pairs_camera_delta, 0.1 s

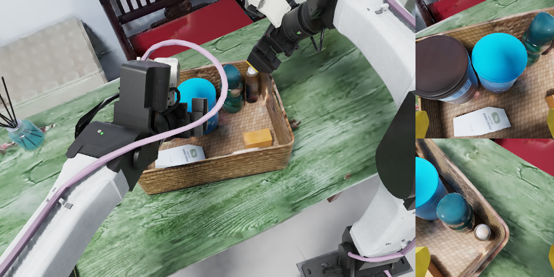R 121 -204 649, -43 3 90, 52 -81 27, 94. L -71 -60 597, 12 -32 94, 99 4 -11, 94. Camera 710, -11 -48 -87

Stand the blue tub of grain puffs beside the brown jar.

R: position x=+0 y=+0 z=+0 grip=+1 | L: position x=+11 y=+2 z=-11 rotation rx=+0.5 ry=+3.7 rz=+3.9 grip=+1
